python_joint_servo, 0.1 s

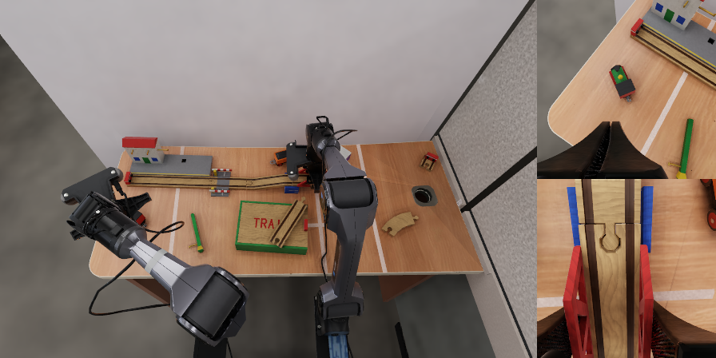R joints 4 114 -81 -3 62 -81, 379 -138 50, 0 -4 -100, 100 -3 0, 49. L joints 56 67 -59 -11 63 25, 187 356 219, 39 25 -88, 54 -84 0, 1. Camera -130 13 921, 50 -1 -86, -2 -100 0
right.servo_j([0.074, 1.991, -1.416, -0.054, 1.074, -1.419])
right.gripper.move(0.049)
left.servo_j([0.984, 1.167, -1.038, -0.187, 1.093, 0.442])
left.gripper.move(0.001)

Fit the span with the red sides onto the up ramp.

right.servo_j([0.071, 1.992, -1.404, -0.054, 1.058, -1.417])
right.gripper.move(0.036)
